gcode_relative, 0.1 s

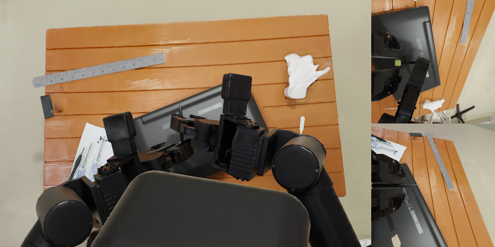R 350 11 100, 44 42 -79, 0 -88 -47, 9. L 290 27 113, 46 -42 -78, 0 -88 47, 20. Camera 109 18 1106, 23 -1 -97, -5 -100 0

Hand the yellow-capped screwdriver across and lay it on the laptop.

T1 G91 G1 X1.7 Y-14.2 Z-4.2 A-3.5 B-0.4 C0.6 S0.0
T2 G91 G1 X-2.7 Y22.0 Z-3.8 A4.6 B2.5 C-2.5 S20.2
